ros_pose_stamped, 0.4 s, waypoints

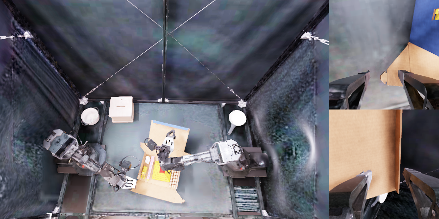R 119 -55 194, 89 -19 -42, 40 -12 91, 46. L -153 210 52, -1 -11 -99, -16 -98 11, 47. Camera -224 7 1250, 43 -1 -90, 1 -100 2
right_pose: {position: {x: 0.1193, y: -0.0548, z: 0.1937}, orientation: {x: 0.664, y: 0.519, z: 0.348, w: 0.412}}
right_gripper: {position: 0.0463}
left_pose: {position: {x: -0.1531, y: 0.2103, z: 0.0520}, orientation: {x: 0.995, y: -0.080, z: -0.003, w: 0.053}}
left_gripper: {position: 0.0466}

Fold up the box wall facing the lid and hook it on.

right_pose: {position: {x: 0.0103, y: -0.0799, z: 0.1998}, orientation: {x: 0.841, y: 0.391, z: 0.313, w: 0.204}}
right_gripper: {position: 0.0474}
left_pose: {position: {x: -0.1531, y: 0.2102, z: 0.0521}, orientation: {x: 0.995, y: -0.080, z: -0.002, w: 0.053}}
